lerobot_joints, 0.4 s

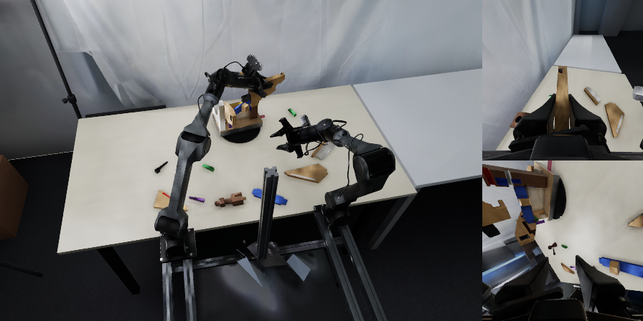R joints 10 71 -35 64 38 14, 263 -130 193, 47 62 -63, -54 -37 -76, 46. L joints -30 136 -145 -47 57 55, 461 -132 317, 27 -86 -43, -96 -26 -7, 18. Camera -560 166 1146, 62 -12 -78, -18 -98 0
{"right_j1.pos": 9.5, "right_j2.pos": 70.9, "right_j3.pos": -35.2, "right_j4.pos": 64.1, "right_j5.pos": 38.4, "right_j6.pos": 14.1, "right_grip.pos": 47, "left_j1.pos": -29.9, "left_j2.pos": 135.5, "left_j3.pos": -144.5, "left_j4.pos": -47.4, "left_j5.pos": 56.7, "left_j6.pos": 55.1, "left_grip.pos": 18}

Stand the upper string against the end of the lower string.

{"right_j1.pos": 9.2, "right_j2.pos": 71.2, "right_j3.pos": -35.5, "right_j4.pos": 64.1, "right_j5.pos": 38.8, "right_j6.pos": 13.7, "right_grip.pos": 48, "left_j1.pos": -30.2, "left_j2.pos": 135.3, "left_j3.pos": -135.2, "left_j4.pos": -54.2, "left_j5.pos": 57.9, "left_j6.pos": 65.1, "left_grip.pos": 4}
